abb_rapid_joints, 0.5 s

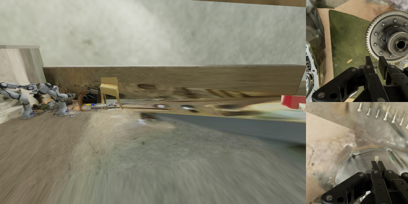R joints -13 -55 54 -169 54 112 -22, 216 -122 164, -10 8 -99, -27 96 11, 5. L joints -58 -54 54 -159 45 113 -41, 331 283 214, 0 0 -100, -1 100 0, 17. Camera -2819 -1555 1229, 92 -17 -36, -19 -98 0
T_ROB_R: MoveAbsJ [-12.7,-54.8,54.5,-168.6,54.3,112.1,-21.7], vmax, fine, tool0;
T_ROB_R: g_MoveTo 5.1;
T_ROB_L: MoveAbsJ [-57.9,-53.8,54.2,-159.2,45.5,112.6,-41.1], vmax, fine, tool0;
T_ROB_L: g_MoveTo 17.0;

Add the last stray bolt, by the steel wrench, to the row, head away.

T_ROB_R: MoveAbsJ [-6.4,-54.7,78.2,-161.5,75.3,119.8,1.6], vmax, fine, tool0;
T_ROB_R: g_MoveTo 0.0;
T_ROB_L: g_MoveTo 17.5;
